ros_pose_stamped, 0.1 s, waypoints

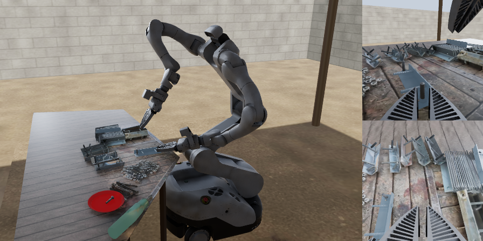R 439 -54 140, 55 2 -84, 3 -100 0, 12. L 372 67 26, 88 -41 -26, -42 -91 0, 20. Base. Camera 839 1794 854, -31 -89 -34, -94 33 0
right_pose: {position: {x: 0.4391, y: -0.0537, z: 0.1403}, orientation: {x: -0.958, y: -0.015, z: -0.285, w: 0.006}}
right_gripper: {position: 0.0122}
left_pose: {position: {x: 0.3722, y: 0.0666, z: 0.0255}, orientation: {x: 0.774, y: -0.171, z: 0.596, w: 0.131}}
left_gripper: {position: 0.0201}
base: {forward: 0.0000, left: 0.0000, turn_left: 0.000}

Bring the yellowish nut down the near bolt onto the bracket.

right_pose: {position: {x: 0.4391, y: -0.0535, z: 0.1404}, orientation: {x: -0.959, y: -0.011, z: -0.282, w: 0.006}}
right_gripper: {position: 0.0134}
left_pose: {position: {x: 0.3729, y: 0.0656, z: 0.0424}, orientation: {x: 0.772, y: -0.171, z: 0.598, w: 0.131}}
left_gripper: {position: 0.0197}
base: {forward: -0.0001, left: 0.0001, turn_left: 0.000}
